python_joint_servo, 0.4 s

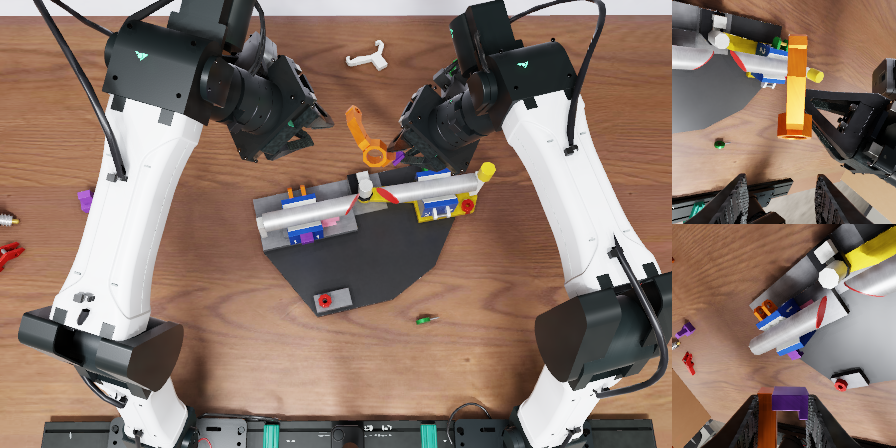R joints 15 111 111 -76 -30 47, 378 -64 226, 7 52 -85, -46 -74 -49, 24. L joints -16 110 130 -87 32 -50, 358 48 324, 16 -60 -79, 39 -69 61, 33. Camera 41 24 908, 32 0 -95, 0 -100 0
right.servo_j([0.259, 1.936, 1.933, -1.332, -0.522, 0.817])
right.gripper.move(0.024)
left.servo_j([-0.285, 1.913, 2.261, -1.526, 0.565, -0.873])
left.gripper.move(0.033)

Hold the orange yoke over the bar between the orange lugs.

right.servo_j([0.298, 1.865, 1.877, -1.313, -0.586, 0.844])
right.gripper.move(0.000)
left.servo_j([-0.298, 1.910, 2.243, -1.519, 0.554, -0.890])
